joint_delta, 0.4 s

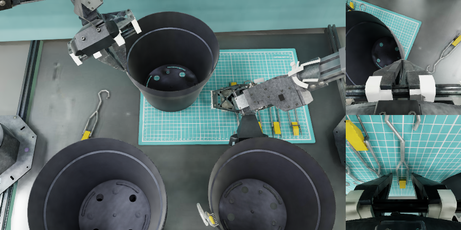R joints -9 14 35 -41 44 -69, 145 -141 18, 46 1 -89, -2 100 0, 38. L joints 37 -4 21 -26 67 115, 149 137 180, -25 -35 -90, -38 89 -24, 1. Camera -275 16 767, 45 1 -89, -1 -100 -2

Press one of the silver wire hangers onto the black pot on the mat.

R499492499507506492462 L500500500500500500499
